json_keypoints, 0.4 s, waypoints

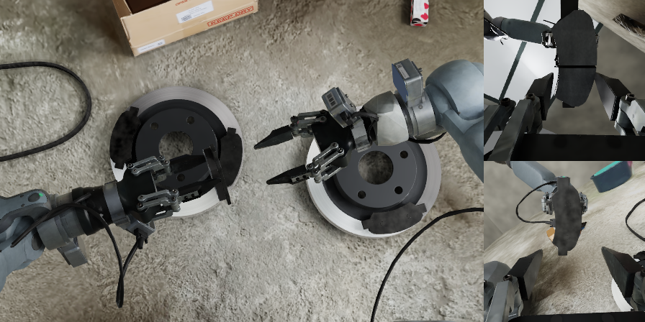R 337 -75 300, -1 99 -12, 89 -4 -45, 68. L 348 8 324, 1 -100 0, 86 0 -51, 45. Camera 135 28 1331, 20 -7 -98, -31 -95 0
{"right": {"points": [339.0, -194.5, 313.9, 298.3, -73.5, 319.2, 376.5, -77.1, 280.1]}, "left": {"points": [347.0, 128.0, 323.6, 376.0, 8.2, 307.4, 319.6, 7.9, 340.5]}}

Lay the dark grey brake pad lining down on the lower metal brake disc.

{"right": {"points": [340.0, -185.7, 309.9, 302.1, -65.8, 332.8, 378.3, -65.6, 288.7]}, "left": {"points": [347.0, 128.3, 323.8, 356.5, 8.3, 319.5, 339.2, 8.3, 329.6]}}
